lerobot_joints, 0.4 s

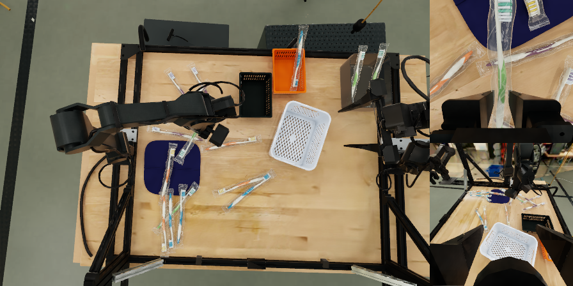R joints -27 58 58 -37 -31 -20, 57 -158 288, -13 84 -53, 99 14 -1, 79. L joints 19 94 57 -55 0 -44, 80 207 70, -1 0 -100, 47 88 0, 18. Camera -48 154 873, 10 0 -100, 3 -100 0
{"right_j1.pos": -27.4, "right_j2.pos": 57.6, "right_j3.pos": 57.7, "right_j4.pos": -37.3, "right_j5.pos": -30.6, "right_j6.pos": -19.8, "right_grip.pos": 99, "left_j1.pos": 18.6, "left_j2.pos": 93.5, "left_j3.pos": 57.4, "left_j4.pos": -54.6, "left_j5.pos": 0.3, "left_j6.pos": -43.8, "left_grip.pos": 22}

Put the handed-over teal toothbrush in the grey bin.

{"right_j1.pos": -26.4, "right_j2.pos": 57.4, "right_j3.pos": 56.8, "right_j4.pos": -35.6, "right_j5.pos": -28.5, "right_j6.pos": -20.4, "right_grip.pos": 94, "left_j1.pos": 24.2, "left_j2.pos": 88.9, "left_j3.pos": 59.2, "left_j4.pos": -46.5, "left_j5.pos": 11.7, "left_j6.pos": -55.7, "left_grip.pos": 0}
